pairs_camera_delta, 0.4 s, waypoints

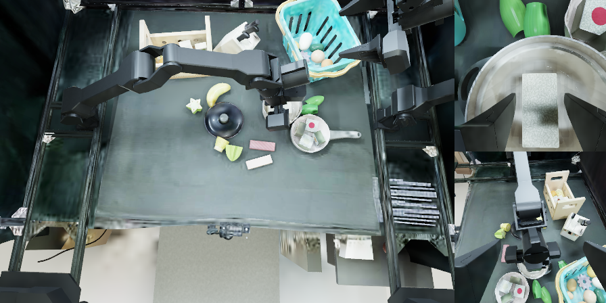R 216 -216 470, -76 8 64, 12 -96 26, 86. L 169 -137 793, 43 20 88, -1 98 -22, 49. Camera 766, 0 -25 -97

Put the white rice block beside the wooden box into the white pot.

R: position x=+0 y=+0 z=+0 rotation rx=+0.0 ry=+0.1 rz=+0.0 | L: position x=-1 y=-5 z=-19 rotation rx=+0.0 ry=+0.9 rz=-0.2 grip=-1
